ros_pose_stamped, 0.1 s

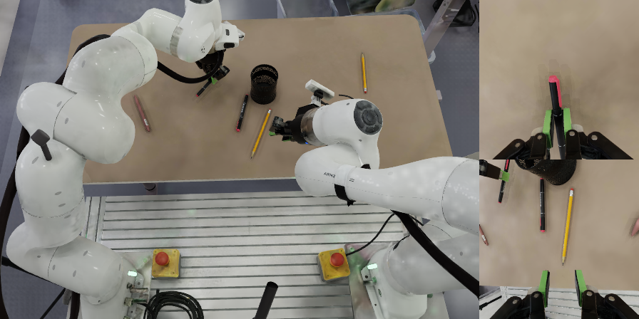R 331 -87 134, 35 42 -84, -18 -85 -50, 31. L 594 104 32, 0 0 -100, -62 -78 0, 10. Camera -178 18 1119, 41 0 -91, -3 -100 -2
right_pose: {position: {x: 0.3306, y: -0.0871, z: 0.1338}, orientation: {x: -0.949, y: 0.135, z: -0.148, w: 0.243}}
right_gripper: {position: 0.0314}
left_pose: {position: {x: 0.5936, y: 0.1035, z: 0.0317}, orientation: {x: -0.944, y: 0.330, z: -0.001, w: 0.000}}
left_gripper: {position: 0.0105}

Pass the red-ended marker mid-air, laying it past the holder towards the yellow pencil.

right_pose: {position: {x: 0.3300, y: -0.0866, z: 0.1348}, orientation: {x: -0.949, y: 0.133, z: -0.150, w: 0.242}}
right_gripper: {position: 0.0317}
left_pose: {position: {x: 0.5622, y: 0.0933, z: 0.0594}, orientation: {x: -0.950, y: 0.310, z: 0.003, w: -0.024}}
left_gripper: {position: 0.0000}
